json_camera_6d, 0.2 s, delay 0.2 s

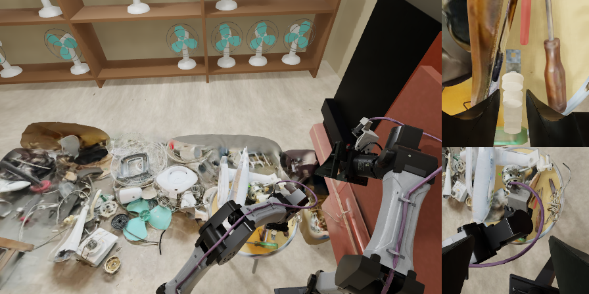R 328 80 685, -38 -4 92, 90 23 38, 85. L 214 324 915, 8 38 92, 98 14 -14, 29. Camera 1482, -2 -67 -74
{"right": {"position": [0.328, 0.080, 0.685], "rotation": [0.226, -0.973, 0.051, 0.897, 0.229, 0.379], "gripper": 0.085}, "left": {"position": [0.214, 0.324, 0.915], "rotation": [0.178, -0.915, 0.363, 0.981, 0.136, -0.138], "gripper": 0.029}}

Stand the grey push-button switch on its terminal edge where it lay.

{"right": {"position": [0.328, 0.080, 0.685], "rotation": [0.227, -0.973, 0.052, 0.897, 0.229, 0.379], "gripper": 0.086}, "left": {"position": [0.217, 0.288, 0.881], "rotation": [0.176, -0.916, 0.361, 0.981, 0.133, -0.141], "gripper": 0.038}}
